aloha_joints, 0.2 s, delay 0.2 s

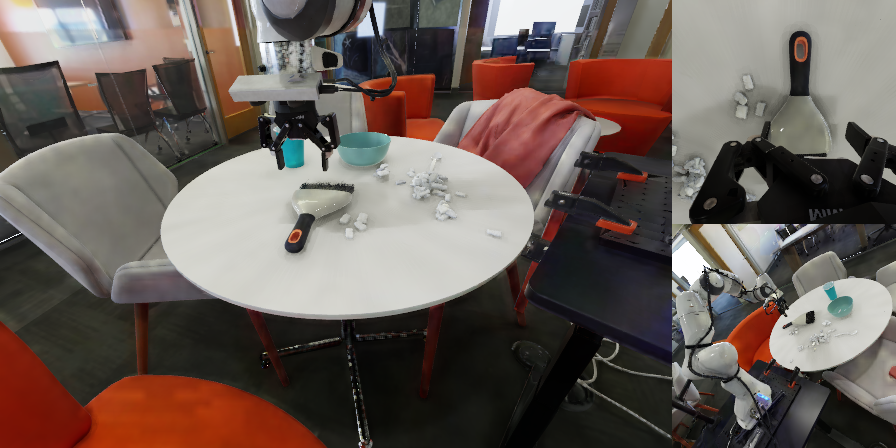R joints 35 42 -12 -99 12 139 76, 610 266 126, -1 0 -100, 88 48 -1, 87. Camera 175 616 347, 60 -59 -54, -73 -68 -6
[0.608, 0.741, -0.216, -1.721, 0.204, 2.433, 1.335, 1.00]

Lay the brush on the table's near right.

[0.623, 0.803, -0.199, -1.712, 0.215, 2.499, 1.360, 1.00]
